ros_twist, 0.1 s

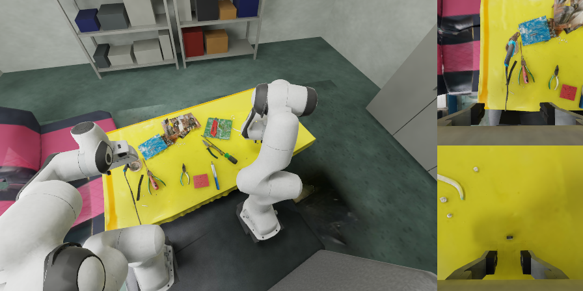R 377 -517 45, 1 0 -100, -43 -90 0, 30. L 338 277 309, 1 1 -100, 3 -100 -1, 75. Camera -220 34 1056, 54 -23 -81, -40 -92 0

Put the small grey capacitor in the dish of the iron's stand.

right_twist: {linear: {x: 0.000, y: 0.000, z: 0.000}, angular: {x: 0.00, y: 0.00, z: 0.00}}
right_gripper: {position: 0.030}
left_twist: {linear: {x: 0.000, y: 0.000, z: 0.000}, angular: {x: 0.00, y: 0.00, z: 0.00}}
left_gripper: {position: 0.078}
